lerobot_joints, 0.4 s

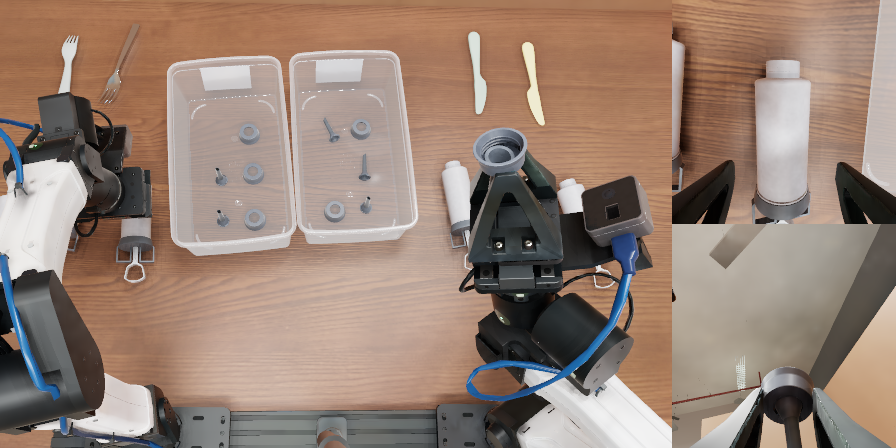R joints 35 56 34 84 -5 48, 188 -104 528, 34 34 88, 94 -17 -29, 31. L joints 14 97 64 -46 4 8, 327 315 78, 20 -2 -98, 8 -100 3, 61. Camera 22 35 892, 32 -4 -95, -1 -100 4
{"right_j1.pos": 35.3, "right_j2.pos": 56.4, "right_j3.pos": 33.9, "right_j4.pos": 84.5, "right_j5.pos": -5.5, "right_j6.pos": 47.6, "right_grip.pos": 33, "left_j1.pos": 13.6, "left_j2.pos": 96.6, "left_j3.pos": 63.8, "left_j4.pos": -46.5, "left_j5.pos": 3.5, "left_j6.pos": 8.1, "left_grip.pos": 65}

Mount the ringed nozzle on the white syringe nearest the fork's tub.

{"right_j1.pos": 35.3, "right_j2.pos": 56.4, "right_j3.pos": 33.9, "right_j4.pos": 84.5, "right_j5.pos": -5.5, "right_j6.pos": 47.6, "right_grip.pos": 26, "left_j1.pos": 12.7, "left_j2.pos": 98.3, "left_j3.pos": 60.7, "left_j4.pos": -41.4, "left_j5.pos": 1.7, "left_j6.pos": 7.2, "left_grip.pos": 66}
